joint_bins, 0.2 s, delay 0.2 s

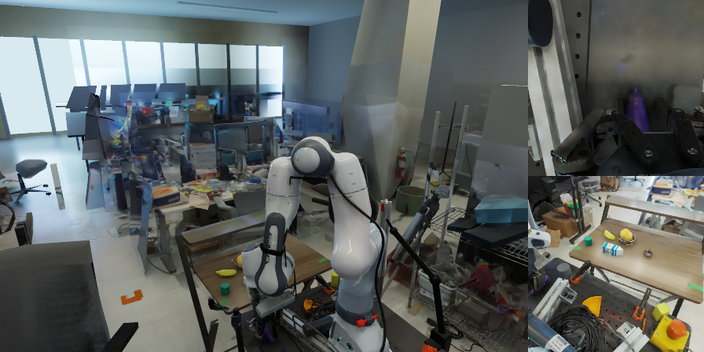R joints 28 17 21 -164 2 167 39, 152 234 17, -24 -8 -97, -14 99 -4, 48. Camera -659 631 920, 86 -40 -31, -42 -91 0

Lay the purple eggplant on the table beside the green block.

135 128 119 130 122 129 131 140
